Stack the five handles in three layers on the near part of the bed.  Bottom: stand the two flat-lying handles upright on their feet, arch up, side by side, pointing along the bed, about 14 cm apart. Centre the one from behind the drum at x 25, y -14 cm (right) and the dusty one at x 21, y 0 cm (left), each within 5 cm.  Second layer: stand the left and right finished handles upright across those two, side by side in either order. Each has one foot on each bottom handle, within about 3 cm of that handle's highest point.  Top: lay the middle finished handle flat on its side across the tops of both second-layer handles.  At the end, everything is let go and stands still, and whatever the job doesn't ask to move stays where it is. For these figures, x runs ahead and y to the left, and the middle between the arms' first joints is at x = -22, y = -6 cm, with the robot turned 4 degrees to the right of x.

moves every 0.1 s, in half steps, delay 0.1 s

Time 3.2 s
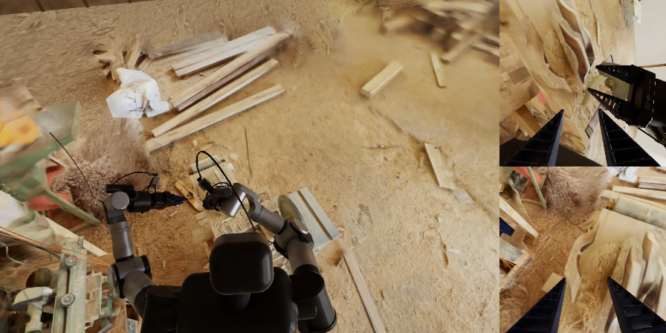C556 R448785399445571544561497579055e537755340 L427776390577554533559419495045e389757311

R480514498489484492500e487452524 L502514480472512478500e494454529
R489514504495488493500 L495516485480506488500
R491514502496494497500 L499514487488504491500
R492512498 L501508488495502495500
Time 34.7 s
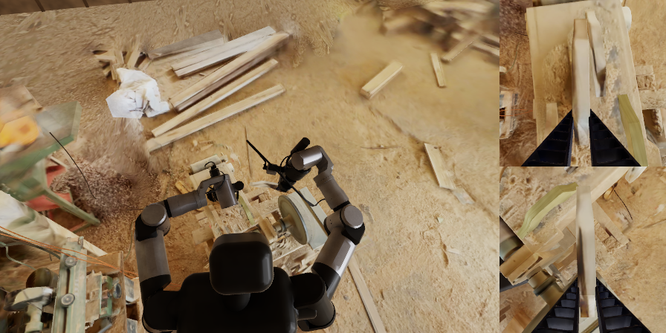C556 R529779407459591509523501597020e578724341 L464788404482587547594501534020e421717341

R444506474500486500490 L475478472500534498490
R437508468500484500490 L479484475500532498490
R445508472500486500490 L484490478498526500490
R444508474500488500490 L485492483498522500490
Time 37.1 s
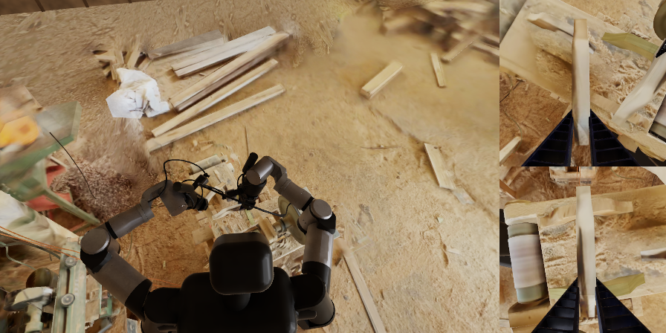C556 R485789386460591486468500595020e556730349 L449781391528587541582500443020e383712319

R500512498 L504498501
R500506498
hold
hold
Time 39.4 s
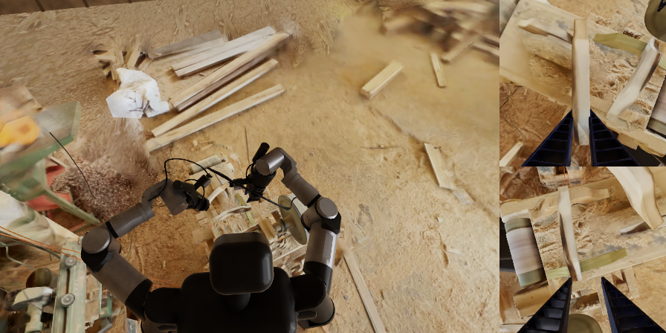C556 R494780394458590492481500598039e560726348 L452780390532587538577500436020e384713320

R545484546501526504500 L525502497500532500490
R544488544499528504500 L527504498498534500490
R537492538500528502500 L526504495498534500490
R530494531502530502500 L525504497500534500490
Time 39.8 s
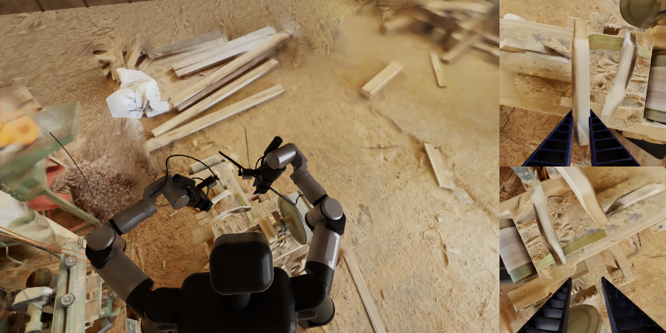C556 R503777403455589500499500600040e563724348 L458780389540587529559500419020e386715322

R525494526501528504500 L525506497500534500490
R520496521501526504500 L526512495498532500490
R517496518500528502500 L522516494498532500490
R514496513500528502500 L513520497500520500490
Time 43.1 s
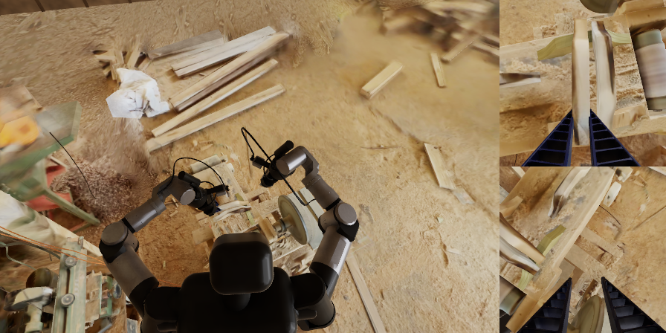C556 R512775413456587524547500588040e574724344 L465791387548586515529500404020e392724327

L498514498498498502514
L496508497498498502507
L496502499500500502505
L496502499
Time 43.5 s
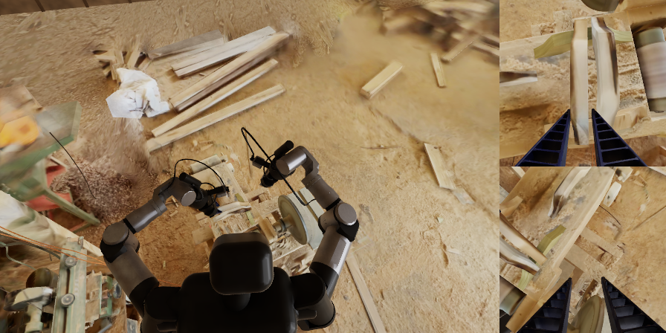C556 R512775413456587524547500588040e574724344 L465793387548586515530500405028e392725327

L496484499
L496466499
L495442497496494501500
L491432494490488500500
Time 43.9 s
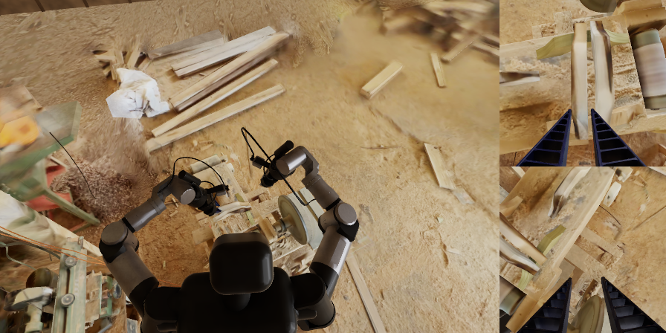C556 R512775413456587524547500588040e573724344 L465789386547587514530499405027e392723327

R478504506500506502500 L486430491484482501520
R459508510501512504500 L478436487477474501520
R438514511504512503500 L478450487479476502511
R432514514505510503500 L481462492482480500500e504490501
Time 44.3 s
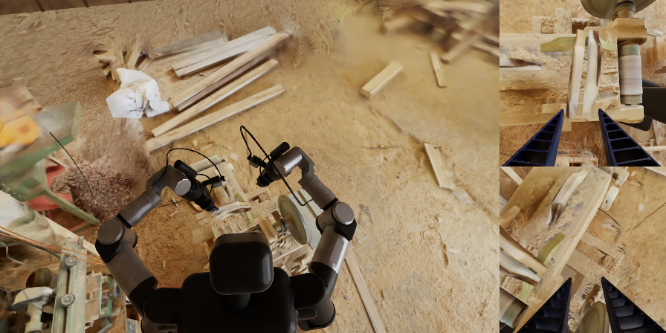C556 R507777415456586527553500585040e571725345 L462776383546589509544486411046e392716328

R432512510504508503500 L486472491484482501500e504496503
R436514511504510503500 L489478492484482499500
R432514514504510503500 L489482492484482501500
R430516514502510502500 L489482494485482501500
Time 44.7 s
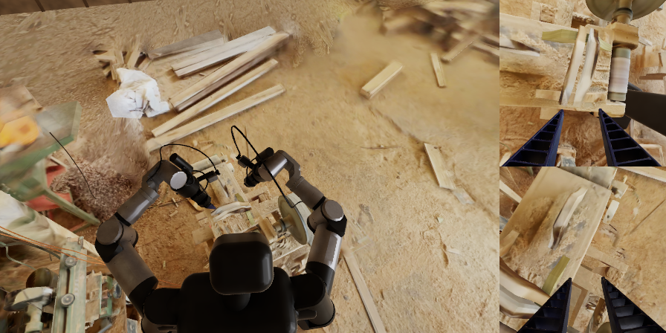C556 R493780418457584533560499580040e563727347 L459770381545589504555475420046e393714328

R455508509502506500500 L495490497489490502500
R457510509504508501500 L491492496487486501500
R443514517504514503500 L491488492482480500500
R443514506502508502500 L491490496484484501500
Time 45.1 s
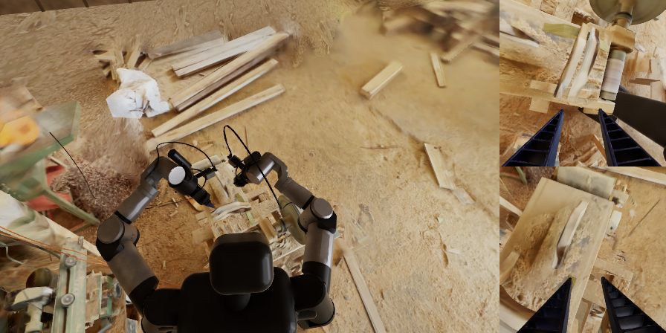C556 R485782420458582538565498576040e556729349 L458767380545589500562469428046e394713329

R457512509504510503500 L493492496481482502500
R454514513505516503500e459518500 L491490494475474501500
R451516508505516505500e457520499 L491490494477474501500
R460518504503518505500 L491492496479478502500
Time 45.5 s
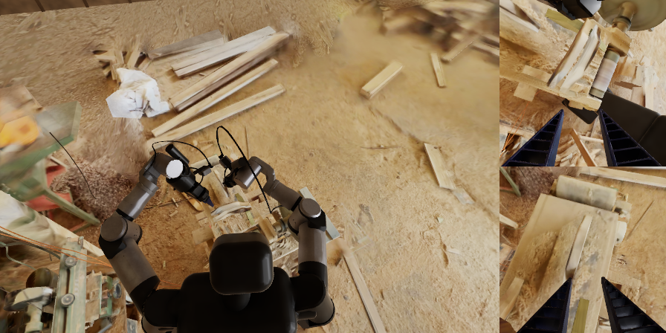C556 R472785423460580545573498568040e546731349 L457765379545589493573458446046e397712330

R474518507504518503500 L493492494484484501500
R473516502505516503500 L493492496487486501500
R481512504505516505500 L493494496491490502500
R482514498503516505500 L493492494494494501500
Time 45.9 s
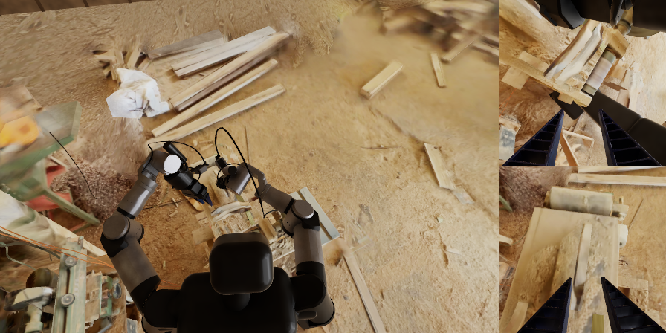C556 R467787424464577552581499559040e541734349 L456763378546588489579454459046e398711331

R490514500504516503500 L495496495
R490512498504512503500 L496500499e500484498
R492514498504510503500 Le500484498
R493514496502508500500 L494502501
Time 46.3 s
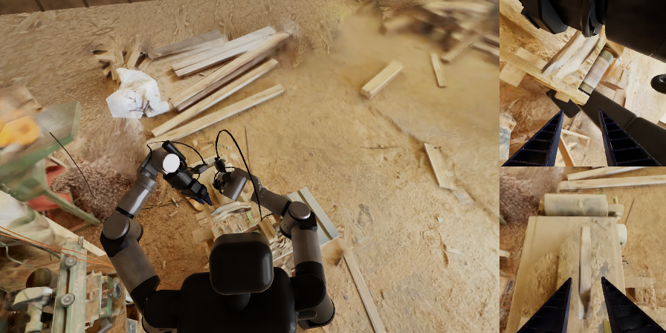C556 R465790425468574559588500548040e539736348 L456762378547587488579452462046e398710331

R493514496500506500500 L496502499
R498514500
R500510500
R500506498
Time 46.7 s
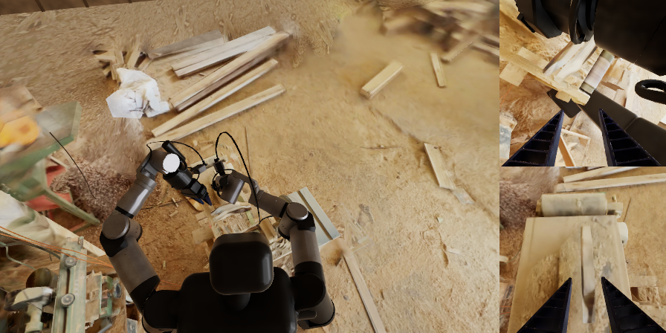C556 R464792425469573561590500545040e537737348 L455762378547588488580453462046e398709331

hold
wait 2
R499520506
R498540512
R499548512 L503500507501490496500
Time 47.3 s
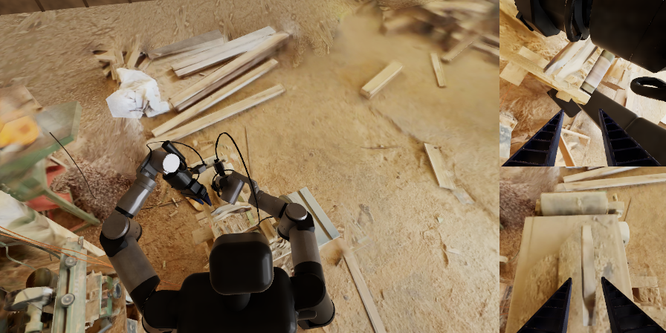C556 R463794426469573561589501545040e537738347 L455762378546588488580453462046e398709330

R500542510 L508502512500478492500
R498532508 L508506512498470489500
R499526506 L508506510499468487500
R499514504502500500460 L508506510499468485500
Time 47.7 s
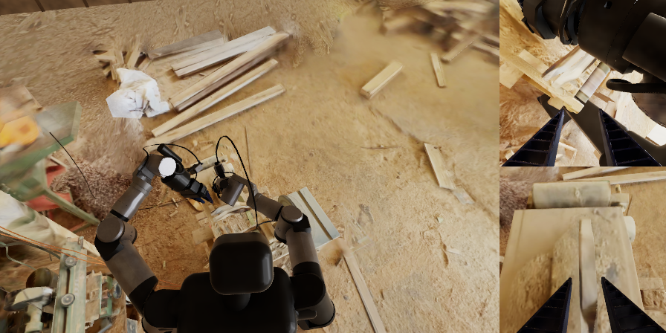C556 R463802428469573561590501545040e534741346 L456762380553585496582448477046e394710327

R502506502500500500460 L508506510499468485500
R500480500500500500475 L509506508499468485500
R500456500500500502481 L509506508499468485500
R498432498498500508481 L507506508499470487500
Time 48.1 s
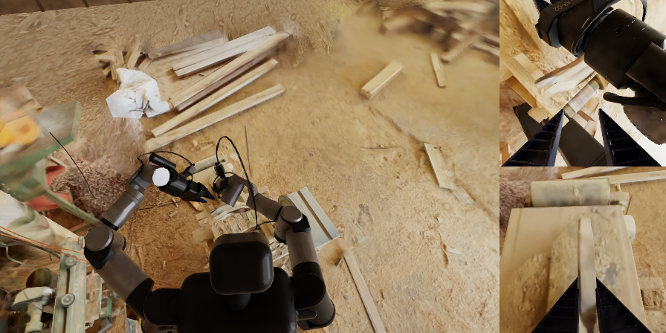C556 R463801428470573561590501544020e534741346 L458763383561579510579439497046e386711321

R501424496495502513481 L507506506498474489500
R501428496495502515490 L505506505500480492500
R509434486495502515490 L503506505499480494500
R520436474495502515490 L503506507498478491500
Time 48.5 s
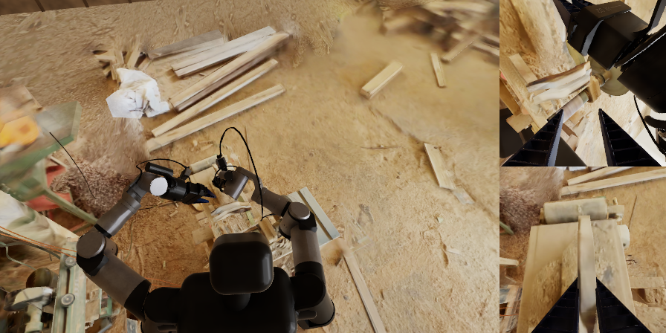C556 R464788426464573559590510543020e540736348 L459763385564574522573433512046e381711316

R525438468495502515490 L505508505500480492500
R512464480496500509490 L502508502499488496500
R517484469496500511490 L504506501498494498500
R532494447492502517490 L504506509498494498500
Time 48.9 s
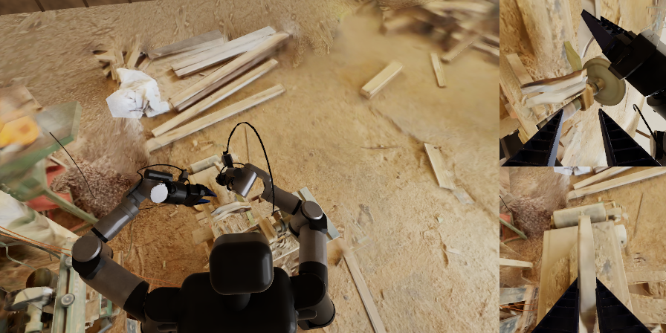C556 R467778422459571557589519541020e549735349 L460764386564571529569430520046e379711313

R530496453495502513490 L503508507
R516496452494502517490 L509510516
R511496447492504521490 L515514528
R510498451489504522490 L518512530
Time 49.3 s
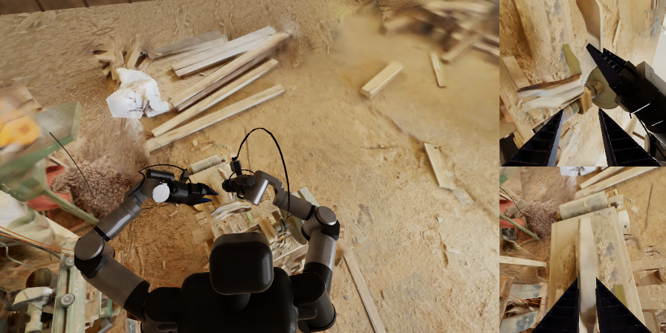C556 R473777411451568554587533537020e562740345 L462765389564571530567429522046e380712315

R501496455491502525490 L517510528
R503496466491504525490 L513510523
R502498470491504523490 L512510521
R501498478491504523490 L508508518
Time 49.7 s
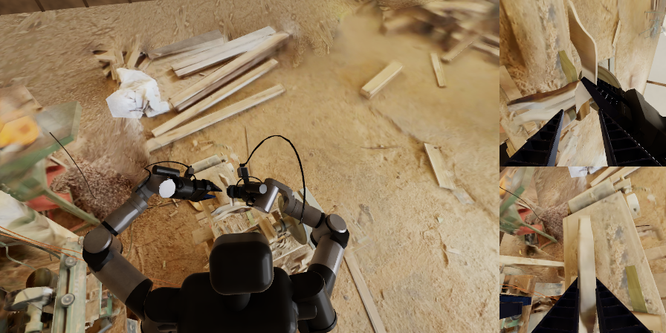C556 R474777403441563551581549532020e571746340 L466767394564571530567429522046e384714320

R498500479491504525490 L507506514
R499498485491504523490e516534473 L506504511
R501498486492502521490 L506504511
R499496487492502517490 L506504511
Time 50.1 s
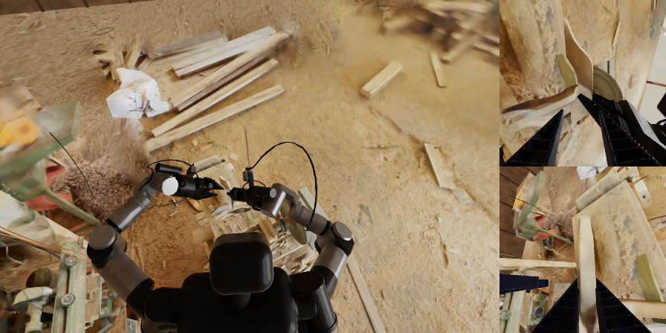C556 R474777399433556549572564526020e575751335 L467768397564571530567429522046e387715322

R501500488493502513490 L504506509
R498498489496502507490 L504506509
R500500490499502504490 L504506509
R499498494 L503502507
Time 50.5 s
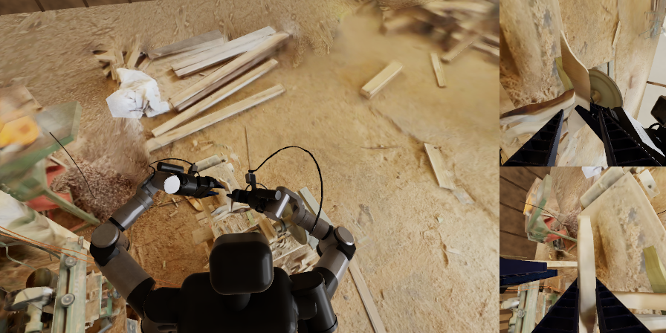C556 R474777397430552548568570522020e577754332 L468769398564571530567429522046e388716324

R500498498
hold
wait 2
L513514507
L523526515
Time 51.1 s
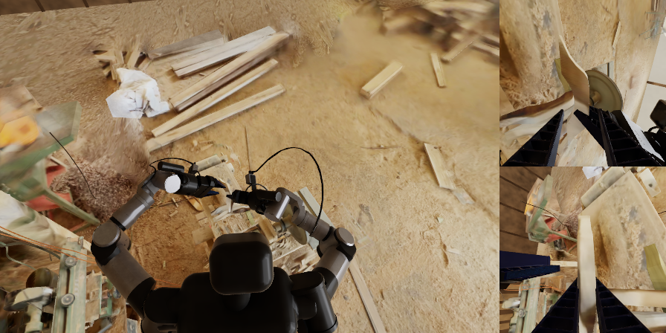C556 R474777396429552548567571522020e577755331 L469769399564571530567429522046e389716325

L528530514
L522528513
L517524508
L513520505
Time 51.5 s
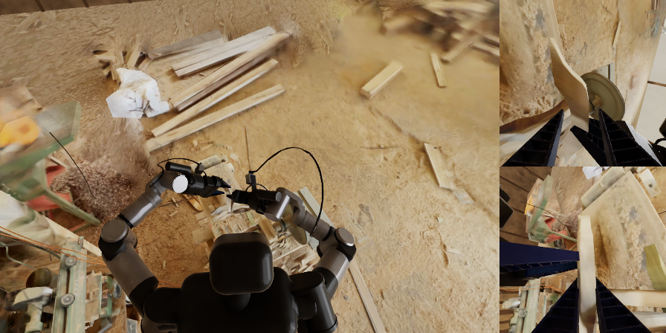C556 R474777396429552548567571522020e577755331 L474774402564571530567429522046e393719328

L505512503500498500460
L500506500500498500460
L498502500500498500468
L500500498500500498477
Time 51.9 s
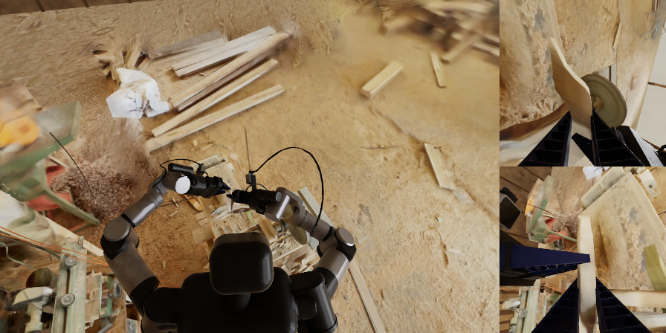C556 R474776396429552549567571523020e577755331 L475776403564571531568430522024e394720329

L500502498500500498477
L500502498498500500477
R500500500500500500519
R500500500500500500519
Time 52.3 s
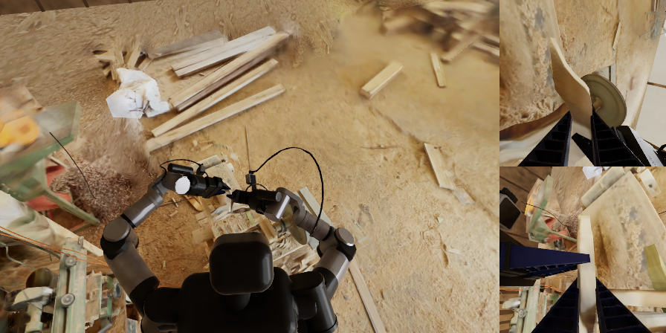C556 R474777396429552548567571522021e577755331 L475776402564571530567429522024e394720329

R500500498500500500516
hold
R516488493
R532476486
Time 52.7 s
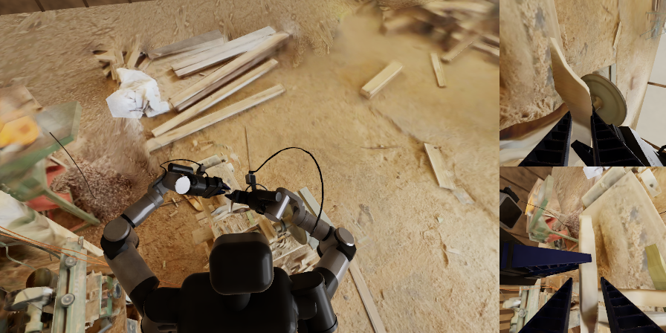C556 R474776396429552548567571523038e578754331 L475776402564571530567429522024e394720329

R551470490
R560470496
R551478503
R548482506 L502502490497500514490
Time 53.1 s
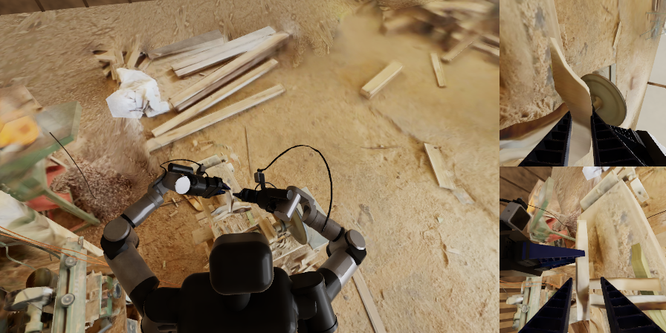C556 R484770394429552548567571522038e586750328 L475776402564571530567429522024e394719329

R559482512 L506506481492500529490
R559482519500502500532 L514502474491504535490
R552486517500502500532 L510504473490502537490
R540490513500500500519 L505508477490500539490
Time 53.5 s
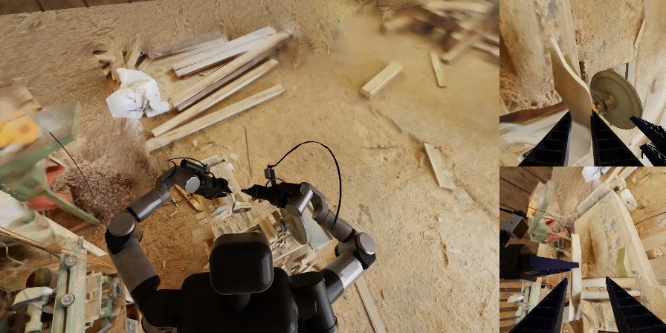C556 R493766396429552548567571523050e592746324 L476778399552582526578443526024e399714332

R536492512e508500489 L507506477490502537490
R530494511e506504491 L505508478490502537490
R525496507 L504510480490502539490e577490524
R521498507 L504514482490500539490e585498522
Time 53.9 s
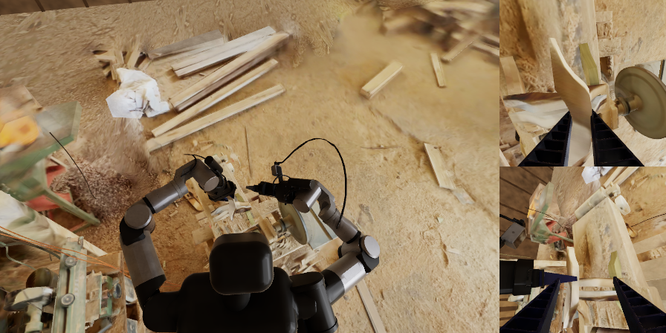C556 R501764398429551548567571523069e594745322 L477781392524596516591472530024e414707337

R519500506 L508512483491500535490
R515500505 L502516492492500529490
R514500503 L498522500493500523490
R514500503 L495522503497500514490
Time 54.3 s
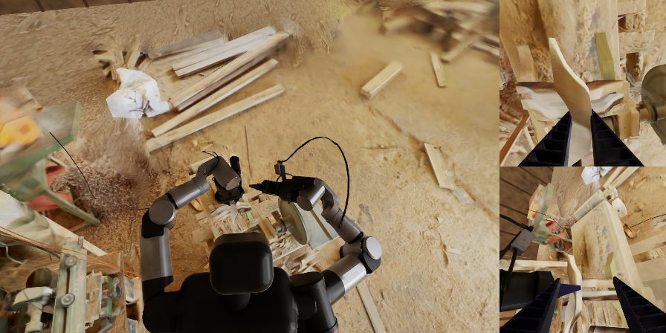C556 R503763399429551548567571523069e595744321 L479784389503600509595494531024e429707341

R514500503 L497518504
R514500503 L497508504502500500521
R514500503 L498504502500498500521
R510502502 L498500502500500500517
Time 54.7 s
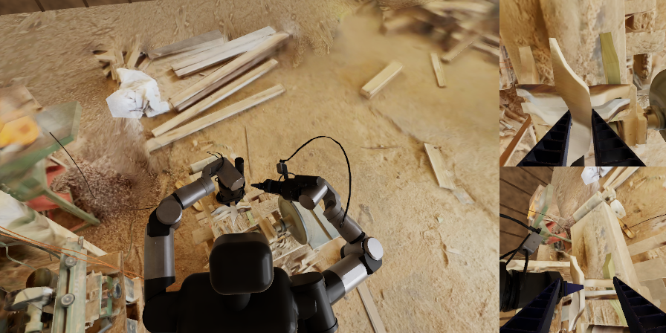C556 R506762400429551548567571523069e596744321 L479787389497600508595500531034e434709341

R506502501
R502504500 L498486500
L498470500
L496448499
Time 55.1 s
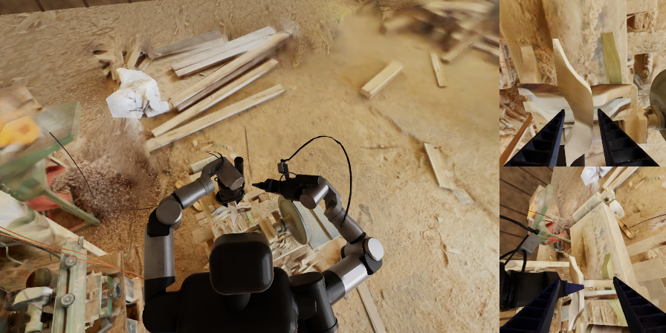C556 R506762400429551548567571523069e596744321 L478786389497600507595500531044e434708341

L495444495
L496462497
L495470493502500500527
L490470490502500500527
